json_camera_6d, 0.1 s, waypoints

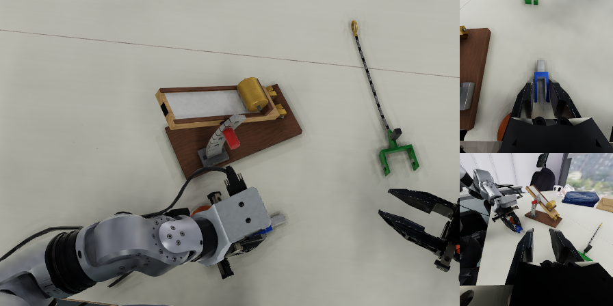R 191 61 586, -85 -40 33, 50 -81 31, 25. L 36 102 674, 65 0 76, 37 87 -32, 21. Camera 681, 0 -35 -94
{"right": {"position": [0.191, 0.061, 0.586], "rotation": [-0.149, -0.429, -0.891, 0.498, -0.811, 0.307], "gripper": 0.025}, "left": {"position": [0.036, 0.102, 0.674], "rotation": [0.659, -0.493, -0.567, 0.374, 0.870, -0.322], "gripper": 0.021}}

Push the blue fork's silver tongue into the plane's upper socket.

{"right": {"position": [0.191, 0.060, 0.585], "rotation": [-0.149, -0.426, -0.892, 0.498, -0.812, 0.305], "gripper": 0.025}, "left": {"position": [0.038, 0.092, 0.642], "rotation": [0.655, -0.492, -0.574, 0.361, 0.870, -0.335], "gripper": 0.011}}
